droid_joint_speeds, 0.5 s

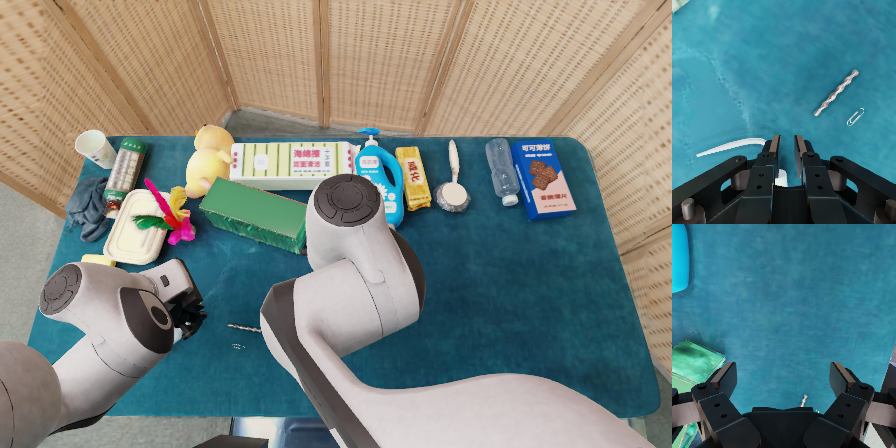R joints 16 -3 17 -138 5 136 64, 408 23 206, -1 5 -100, -98 -18 0, 82. L joints 9 -3 0 -164 -39 161 53, 348 308 78, 9 -19 -98, -79 -62 5, 14. Camera 239 2 871, 39 3 -92, 8 -100 0

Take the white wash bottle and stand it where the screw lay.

[0.00, 0.00, 0.00, 0.00, 0.00, 0.00, 0.00, 0.04, 0.33, -0.16, 0.03, -0.15, 0.74, 0.02, -0.41, 0.10]
